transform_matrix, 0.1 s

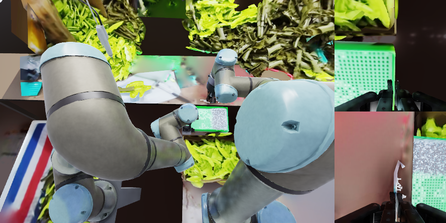R 520 -180 13, 0 0 -100, -100 -3 0, 5. L 433 -63 -60, 35 -4 -94, -2 100 -5, 5. Camera 70 -2 763, 43 5 -90, 7 -100 -3
right matrix: 0.025 -1.000 -0.001 0.520 -1.000 -0.025 0.003 -0.180 -0.003 0.001 -1.000 0.013; gripper: 0.005
left matrix: -0.938 -0.020 0.346 0.433 -0.035 0.999 -0.038 -0.063 -0.345 -0.047 -0.938 -0.060; gripper: 0.005

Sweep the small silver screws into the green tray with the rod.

right matrix: 0.027 -1.000 -0.001 0.505 -1.000 -0.027 0.004 -0.181 -0.004 0.001 -1.000 0.013; gripper: 0.000
left matrix: -0.938 -0.021 0.347 0.433 -0.036 0.999 -0.037 -0.063 -0.345 -0.048 -0.937 -0.060; gripper: 0.000
